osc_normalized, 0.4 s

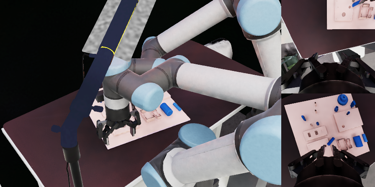R 391 212 82, 18 -24 -95, -55 -83 11, 27. L 204 398 169, -1 -1 -100, -25 -97 1, 85. Camera -401 825 925, 60 -52 -61, -66 -76 -1

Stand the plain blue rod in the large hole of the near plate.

[0.025, -0.045, -0.066, -0.232, -0.269, -0.565, 0.36, -0.153, 0.127, -0.050, -0.001, 0.003, 0.185, -1.00]
